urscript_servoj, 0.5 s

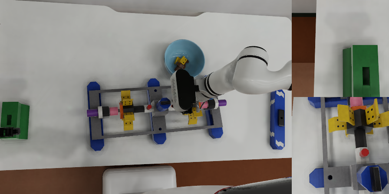R joints 74 92 24 75 87 -57 -205, 312 -38 133, -1 17 -98, 100 6 0, 13. L joints -22 -48 -19 -82 -99 27 176, 240 472 104, 14 0 -99, 0 -100 0, 57. Camera 153 197 892, 23 -17 -96, -5 -98 17
servoj([1.2845, 1.6038, 0.4230, 1.3066, 1.5228, -0.9896, -3.5819]) # right
rq_move(195) # right
servoj([-0.3808, -0.8296, -0.3372, -1.4355, -1.7355, 0.4653, 3.0780]) # left
rq_move(2) # left

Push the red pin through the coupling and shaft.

servoj([1.2762, 1.6240, 0.4153, 1.2848, 1.5166, -0.9776, -3.5924]) # right
rq_move(225) # right
rq_move(3) # left
